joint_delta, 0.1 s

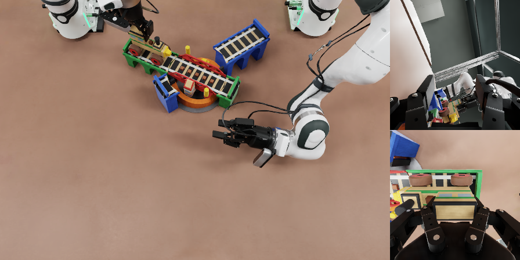R joints 21 -28 41 -155 24 131 69, 188 -196 194, 1 0 -100, -45 -89 0, 64. L joints 5 55 -26 -97 -87 98 75, 555 83 203, -14 -96 22, -25 25 93, 58. Camera 859 22 1059, -33 -1 -94, 0 100 -1

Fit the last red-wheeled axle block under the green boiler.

R494519507503498514503460 L500500500500500500500499
